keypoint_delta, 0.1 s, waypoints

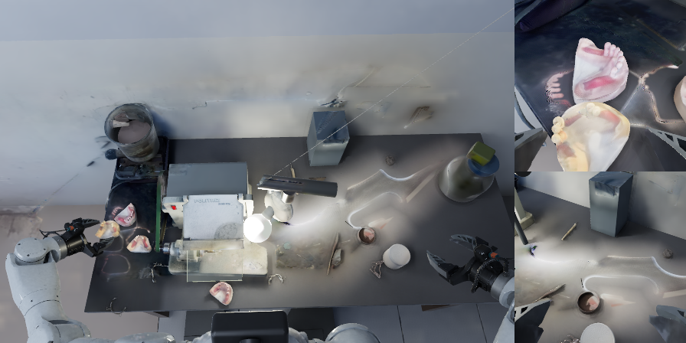R 485 953 239, -42 59 69, 86 1 52, 79. L -527 1213 363, 48 70 53, 74 0 -68, 78. Camera 1251, 0 90 44, 100 0 0

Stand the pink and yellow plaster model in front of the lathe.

L506512507503499497496499503
